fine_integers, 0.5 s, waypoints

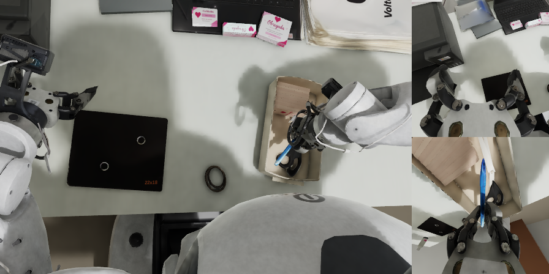R 261 -173 93, 1 0 -100, -65 -76 0, 9. L 353 341 208, 78 -23 -58, -30 -95 -1, 120. Camera 143 189 861, 15 -18 -97, -2 -98 18
26072,-17346,9291,-29423,10945,-77,883,35330,34072,20750,26564,-4139,13691,12020

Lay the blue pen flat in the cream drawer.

25736,-16588,7700,-29572,10522,-13,0,35330,34072,20750,26564,-4139,13691,12020
